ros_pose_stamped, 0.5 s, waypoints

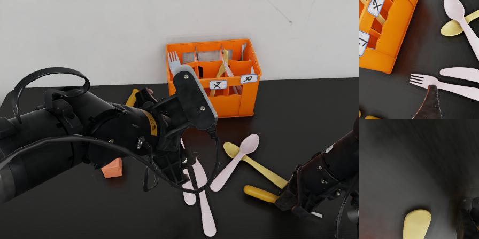R 283 -136 25, 3 42 -91, -83 52 21, 18. L 324 47 163, 49 -39 -78, -86 -36 -36, 56. Camera 22 38 557, 66 2 -75, -1 -100 -4
right_pose: {position: {x: 0.2827, y: -0.1362, z: 0.0251}, orientation: {x: -0.456, y: 0.864, z: 0.181, w: 0.114}}
right_gripper: {position: 0.0178}
left_pose: {position: {x: 0.3245, y: 0.0466, z: 0.1635}, orientation: {x: 0.755, y: -0.567, z: 0.330, w: 0.011}}
left_gripper: {position: 0.0557}

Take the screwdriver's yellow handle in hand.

right_pose: {position: {x: 0.3277, y: -0.0832, z: 0.1029}, orientation: {x: -0.707, y: 0.668, z: 0.073, w: 0.220}}
right_gripper: {position: 0.0000}
left_pose: {position: {x: 0.3245, y: 0.0466, z: 0.1634}, orientation: {x: 0.755, y: -0.566, z: 0.330, w: 0.011}}
left_gripper: {position: 0.0560}
